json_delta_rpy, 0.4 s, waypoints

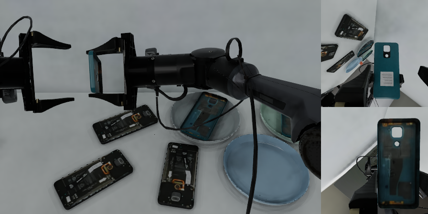R 460 144 204, 16 97 -17, -65 -3 -76, 76. L 477 211 194, 46 -82 -35, 65 4 76, 100. Camera 27 20 524, 72 -1 -69, -1 -100 0

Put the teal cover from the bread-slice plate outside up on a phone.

{"right": {"position": {"x": -2.5, "y": 0.1, "z": 4.8}, "rotation": {"roll": 0.4, "pitch": -0.3, "yaw": 0.7}, "grip": 0.66}, "left": {"position": {"x": -0.4, "y": -0.9, "z": 0.6}, "rotation": {"roll": -0.1, "pitch": -0.1, "yaw": -0.2}}}
